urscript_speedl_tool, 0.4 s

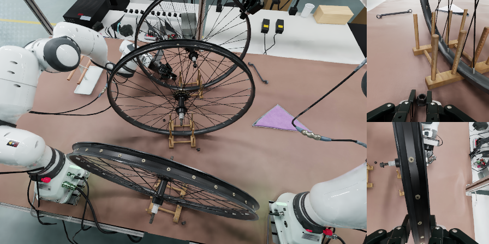R 246 384 729, -38 91 16, 7 -15 99, 31. L -59 819 792, 81 54 -21, -25 0 -97, 18. Camera 839, 0 87 49, 100 0 0

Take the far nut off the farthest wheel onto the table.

speedl(in_tool([0.000, 0.000, 0.000, 0.00, 0.00, 0.00]), a=5) # right
rq_move(255) # right
speedl(in_tool([-0.001, 0.000, 0.000, 0.00, 0.00, 0.00]), a=5) # left
rq_move(255) # left
